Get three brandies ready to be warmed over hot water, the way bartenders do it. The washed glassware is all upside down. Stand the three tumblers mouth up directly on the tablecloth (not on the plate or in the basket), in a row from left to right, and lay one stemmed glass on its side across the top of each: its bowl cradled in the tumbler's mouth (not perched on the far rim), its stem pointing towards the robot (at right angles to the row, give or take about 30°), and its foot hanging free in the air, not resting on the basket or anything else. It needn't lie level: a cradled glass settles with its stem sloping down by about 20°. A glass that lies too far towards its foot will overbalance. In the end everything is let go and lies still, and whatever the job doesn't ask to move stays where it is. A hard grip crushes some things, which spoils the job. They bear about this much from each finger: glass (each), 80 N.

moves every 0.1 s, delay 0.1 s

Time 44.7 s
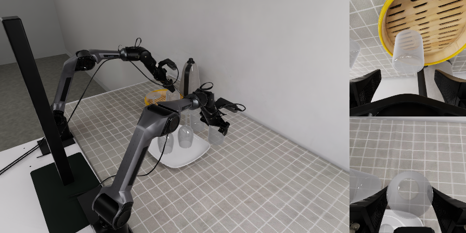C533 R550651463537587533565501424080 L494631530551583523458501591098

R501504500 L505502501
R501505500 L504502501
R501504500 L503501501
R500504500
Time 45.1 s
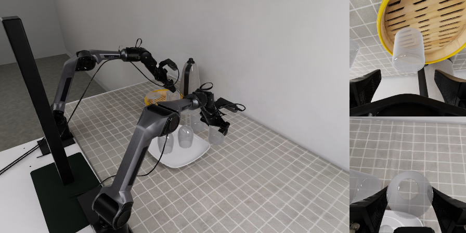C533 R550651463538586534565501424080 L496631530552582524458500591098

R500504499
R500504499
R500503499
R500503499
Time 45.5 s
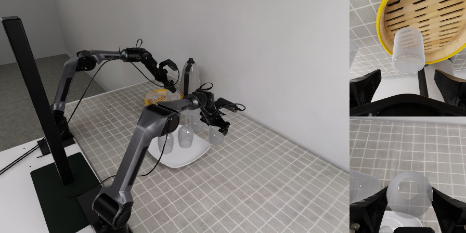C533 R550651463539586534565500424080 L496632530552582524458500591098

R499503499
R499503499
R499503499
R500503499
R500503499
R499503500
R499502500
R499502500
R500502499
R500502499
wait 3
R499502500499500500520 L502506501
R499502500500500500520 L504513502
R500500499500500500512 L507526504
R501492501 L509537505
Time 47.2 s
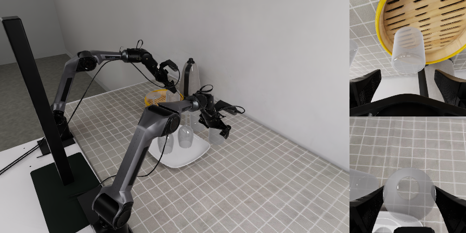C533 R550654463537587532565500424098 L497633530553581524458500591098

R501481502502500498500 L508537504
R499475500 L505533503
R497468498 L501520501
R496465497 L499511500
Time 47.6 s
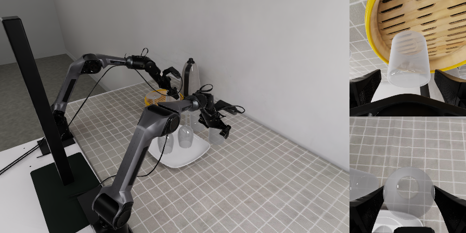C533 R550652462537587532565500424098 L500643532553581524458500591098

R496467497 L498506500
R496472497 L497506500
R496476498 L497506499
R497482499 L497506499
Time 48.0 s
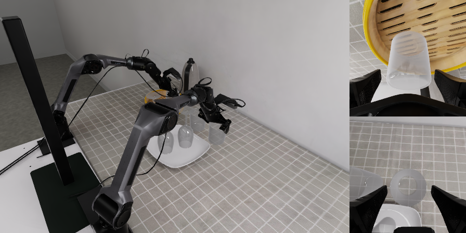C533 R549645461538587532565500424098 L500644532553581525458500591098

R497483499 L497505499
R497483499 L498503500
R497482499
R497481499
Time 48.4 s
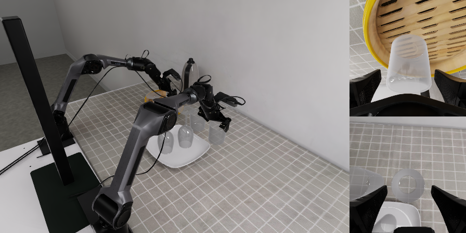C533 R548643461538587532564500423098 L500645532552582524458500591098

R497481500
R497484500 L500501501500500500495
R498487500 L500501501500500500495
R498489501 L500501501500500500490
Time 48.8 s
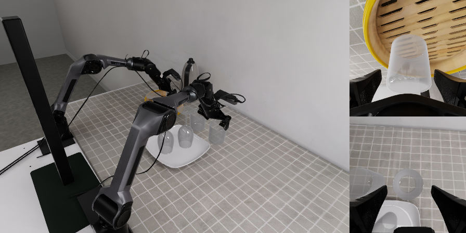C533 R548640460538587532564500423098 L500645532552582524458500591096

R498490501 L500500501500500500490
R498490501 L500500501500500500490
R499490501 L500500500500500500490
R499491501 L500500500500500500490
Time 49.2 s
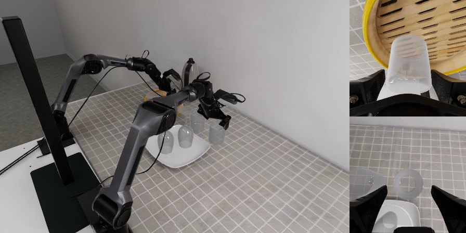C533 R548639460538587532564500423098 L500645532552582524458500591082

R499494501 L500500500500500500490
R499498500 L500500500500500500490
L500500500500500500495
L500500499500500500495
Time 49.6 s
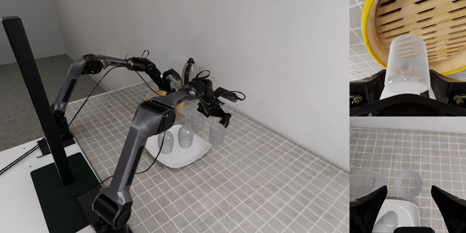C533 R547637461539586533565500424098 L500645532552582524458500591076

L500500500500500500495
L500500500500500500505
R499497500501500501500 L500493500
R499493500503500501500 L501486500
R497483500507501502500 L501472499
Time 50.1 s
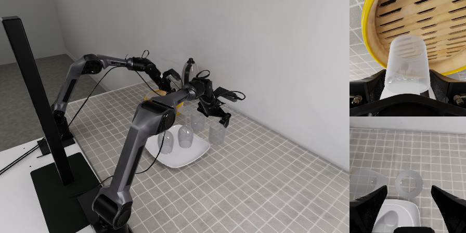C533 R547637461538586534565501424098 L500645532552582524458500591076

R496475499510502503500 L501458500
R496468499513503504500 L503453497497498496500
R497463499515504505500 L504453494493496493500
R496461499516504506500 L505461489487492490500
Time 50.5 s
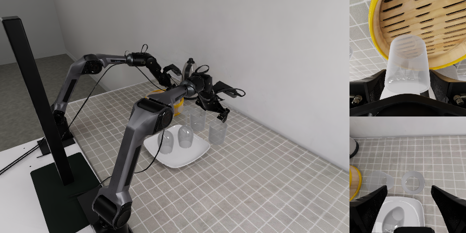C533 R544628461536584542564511424098 L500638531550583523458501591076

R495462500516504506500 L506467486483490488500
R494463499516503506500 L507470483481489487500
R494465499516503506500 L507470483480489486500
R493466499516503507500 L507469481479489486500
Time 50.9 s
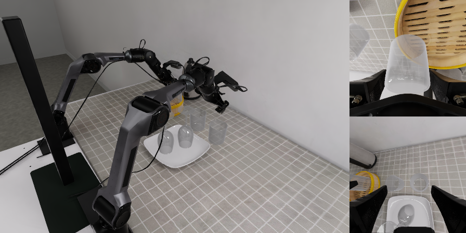C533 R541615461531578555559529425098 L502632526556582513450520584076

R493466499516503507500 L507469480478489487500
R492467499516503507500 L508470479478489488500
R492468499516503508500 L508470478478490488500
R492470499516502508500 L507469476477490489500
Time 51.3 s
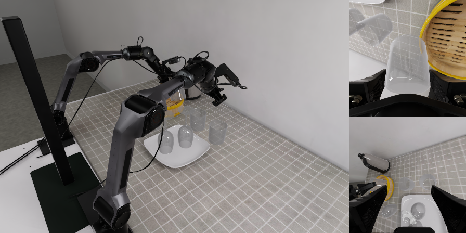C533 R538603461527569567554547430098 L504627520563577502444544570076

R492472499515502508500 L507468475477491489500
R492474499515502509500 L508468474476491489500
R491476499515503510500 L508467473476492489500
R491479498514503511500 L509467473476492490500
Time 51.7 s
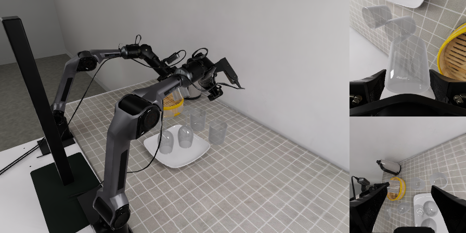C533 R533594461521560577547563438098 L506621512570571490442564550076

R491480498514503511500 L509466474476492490500
R492483498513503511500 L509466472475493491500
R492485498512503512500 L509465471475494491500
R492488498512503513500 L509466471475495492500
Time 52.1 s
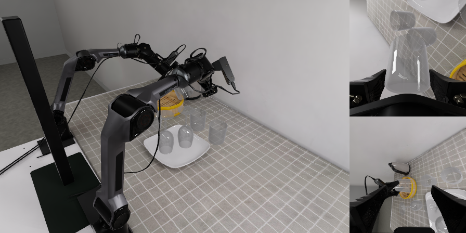C533 R528587461516550585537577448098 L509615505576562480443578526076

R493491498511503513500 L508466471475495492500
R494494498511503514500 L508467471474495493500
R494496498510503514500 L507467472474495494500
R495499498509503514500 L507467473474496495500
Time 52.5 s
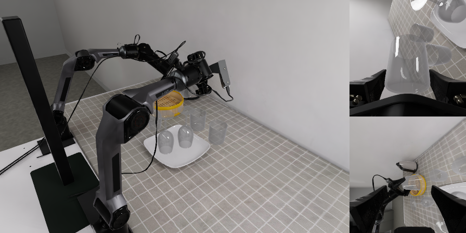C533 R524584460510542590523587457098 L511609497580552469446584500076

R496501497508504514500 L506468475475496495500
R499501498506504510500 L504473482482497496500
R500503498505504510500 L503475483483498496500
R501504498505503509500 L502476484483498496500
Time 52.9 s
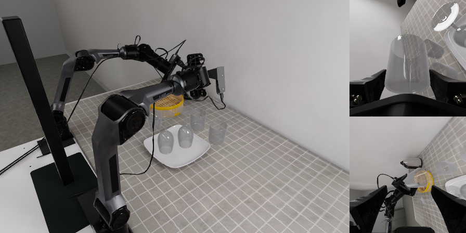C533 R521584460506536593509593464098 L513605491582543463447582477076

R501505498504503509500 L502476485483498497500
R502505498504503508500 L502477485484498497500
R502505498503503507500 L502477487485498497500
R503505498502503507500 L501478487486499497500
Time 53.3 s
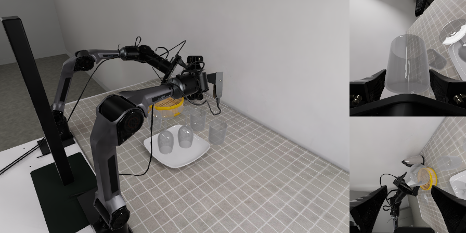C533 R519586460504532595500595468098 L515602487584536459448577462076

R503505498502503506500 L501478488487499497500
R504505498502504506500 L500479489487499498500
R504505498502504506500 L500480489488499498500
R504504499501503504500 L500482491491500498500
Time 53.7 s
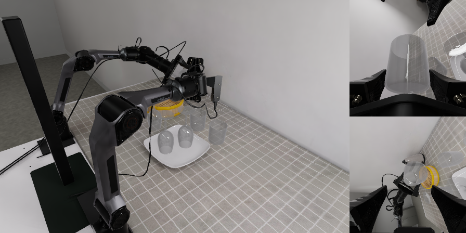C533 R518587460504530595493595470098 L515600485585531457449571452076

R505503499501502502500 L499484493495500497500
R505502499 L499485494497501497500
R505502499 L499485494498501497500
R505503499 L498485494498501497500
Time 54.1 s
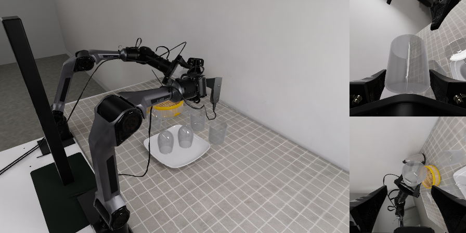C533 R518587460504529596491595471098 L516599485585530456449569448076

R505503499 L498485494498501497500
R504503499 L498486495498501497500
R503502499 L499489496
R502501500 L499493498
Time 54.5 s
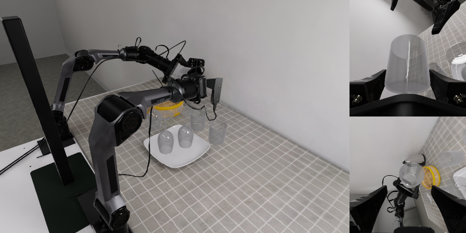C533 R519587459505529595490595471098 L516597484585527456450569447076

L499496499
L500497499
L500498500
hold
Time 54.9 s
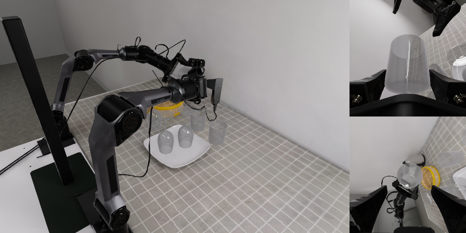C533 R519587459505529595490595471098 L515596484585527455451569447076

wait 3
R501502505
R502504511
R503507522499500501500
R502508528
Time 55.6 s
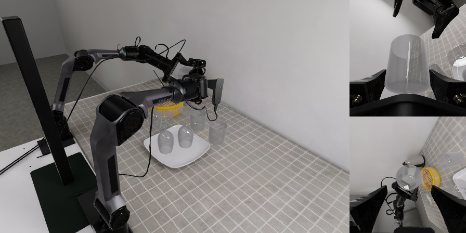C533 R521588461506529595490595471098 L516596484586526455451569447076

R500507524
R499507521
R499506519
R499505518
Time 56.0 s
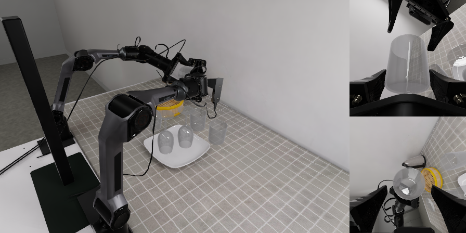C533 R521591468506530595489595471098 L516596484586526455451569447076

R499504516
R499503513
R499502509
R498502508
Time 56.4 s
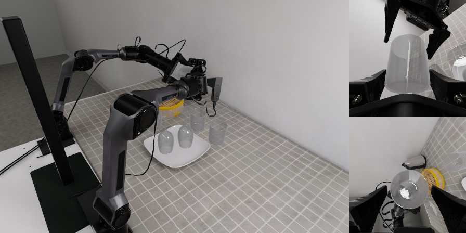C533 R522592473506530595489595471098 L516596484586526455451569447076

R498502509
R498503510
R498503510
R497502507
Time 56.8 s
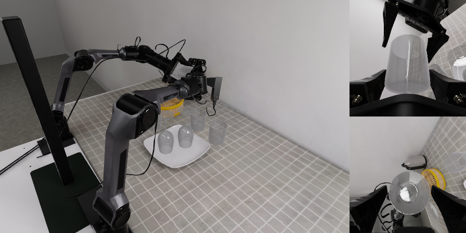C533 R522593475506530595489595471098 L516596484586526455451569447076

R497501504
R497500502500500499495
R498500502500500499495
R497500502500500499490
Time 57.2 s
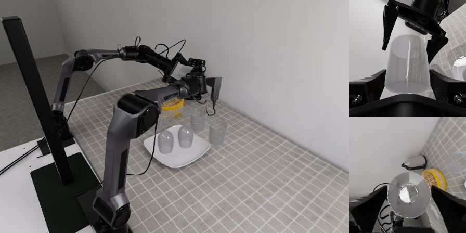C533 R522593476507530595489595471096 L516596484586526455451569447076

R497500502500499500490
R497500501500499500490
R498500501500499500490
R498500500500499500490
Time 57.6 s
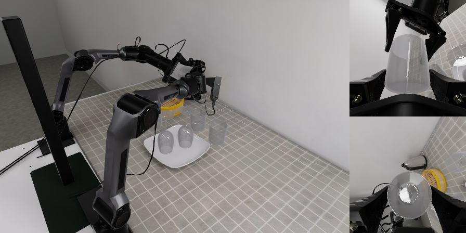C533 R522593477507530595489595471082 L516596484586526455451569447076

R499500500500499500490
R499500500500499500495
R499500500500499500495
R499500500500500500495
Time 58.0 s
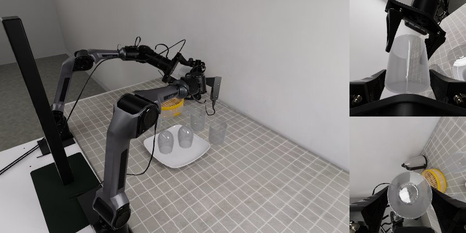C533 R522593477507530595489595471080 L516596484586526455451569447076

R500500500500500500505
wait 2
L500500500500500500523
L500500500500500500523
L500501500500500500514
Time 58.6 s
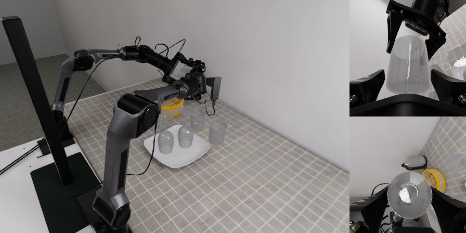C533 R522594477507530595489595471080 L515595483586526455452569447091

R499498500 L500504500
R499497499 L500505501
R499497499 L500505500
R499498500 L500505500
R499497498 L493502504
R499497497 L486500508
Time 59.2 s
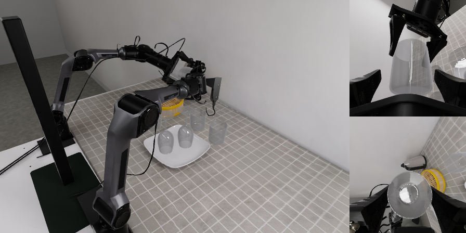C533 R522594477507530595489595470080 L515594483586525455452570447098

R499496495 L474497512501500501500
R500494492500500499500 L465493516502499501500
R500493493 L471494513
R502491491500500495500 L473498507508498501500
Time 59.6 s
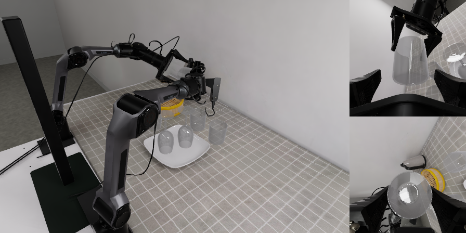C533 R521594476506531595489595470080 L506592488586527457452570448098

R506490489499501492500 L472504502514497502500
R512488487498502487500 L471509500520495502495
R515487487496502483500 L472511500524494502495
R519487486495502481500 L475513500526495502490
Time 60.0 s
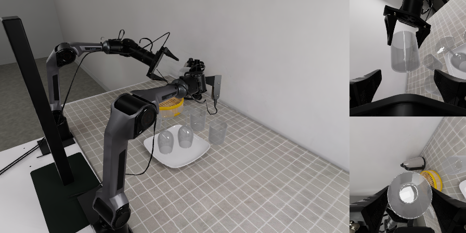C533 R522593474508533594497595468080 L498592488587533463453577457096

R522486485495503480500 L476515499526496502492
R524488484495504480500 L476515499527497501492
R526490483494504480500 L477515499527497501495
R529493482493505480500 L478514500527498500494
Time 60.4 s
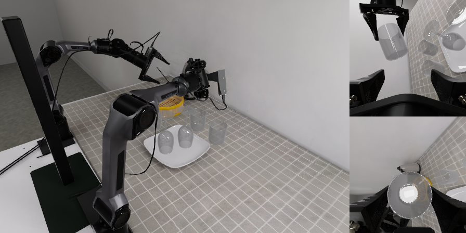C533 R527592469515538591515591460080 L489596488588542477453586478085

R531494481493506480500 L478514500527499500495
R532498480492506480500 L479514501528500500494
R533500480491506481500 L479514500528501500495
R534504479490506481500 L480514501528501500493
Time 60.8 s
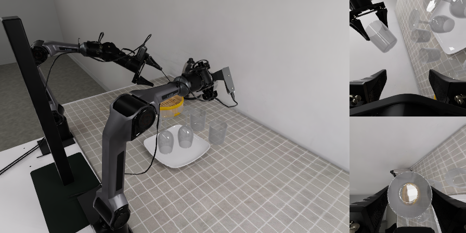C533 R535594464524544586530582450080 L481600487588546490454589504077

R535507479489505482500 L481514501527502500495
R536511479488505483500 L483513501527503499494
R536516479487505484500 L484513501527503499500
R537521480486504485500 L484513501528504499494
